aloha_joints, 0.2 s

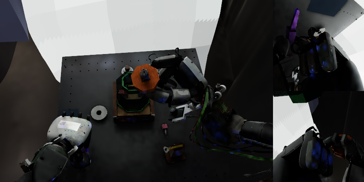R joints -42 -74 70 9 68 9, 442 -17 233, -21 72 66, -97 -10 -21, 24, tips 40 95 66, 43 44 72, 23 74 2, 36 73 -13, 47 71 -29. L joints 40 -44 36 -77 -35 121, 360 159 48, -9 -49 -87, 100 -2 -9, 10, tips 34 -88 74, 32 -50 76, 25 -73 17, 41 -70 5, 56 -67 -8. Camera 160 47 690, 50 -6 -86, -13 -99 0
[0.702, -0.766, 0.620, -1.344, -0.608, 2.104, 0.10, 0.034, -0.088, 0.074, 0.032, -0.050, 0.076, 0.025, -0.073, 0.017, 0.041, -0.070, 0.005, 0.056, -0.067, -0.008, -0.734, -1.294, 1.226, 0.153, 1.189, 0.164, 0.25, 0.040, 0.095, 0.066, 0.043, 0.044, 0.072, 0.023, 0.074, 0.002, 0.036, 0.073, -0.013, 0.047, 0.071, -0.029]

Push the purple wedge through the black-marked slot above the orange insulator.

[0.648, -0.789, 0.741, -1.295, -0.516, 1.984, 0.00, 0.034, -0.089, 0.074, 0.032, -0.050, 0.076, 0.025, -0.073, 0.017, 0.041, -0.070, 0.005, 0.056, -0.067, -0.008, -0.741, -1.325, 1.269, 0.228, 1.205, 0.220, 0.00, 0.041, 0.095, 0.066, 0.043, 0.044, 0.072, 0.023, 0.074, 0.002, 0.036, 0.073, -0.013, 0.047, 0.071, -0.029]
